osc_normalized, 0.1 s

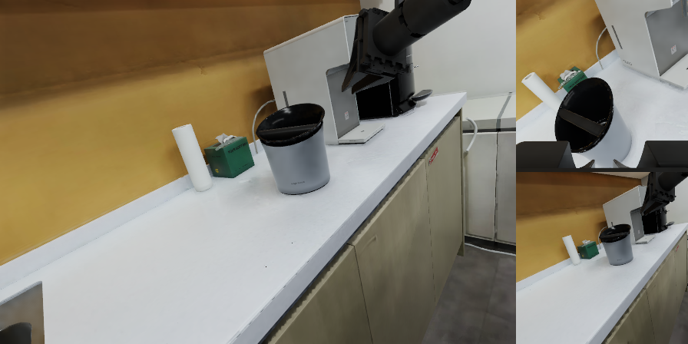R 462 -13 222, 90 -32 -30, -43 -79 -44, 20. Camera 204 451 279, 76 -57 -32, -65 -71 -28

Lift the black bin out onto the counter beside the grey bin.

[0.053, -0.015, -0.011, 0.036, -0.059, -0.066, 0.46]
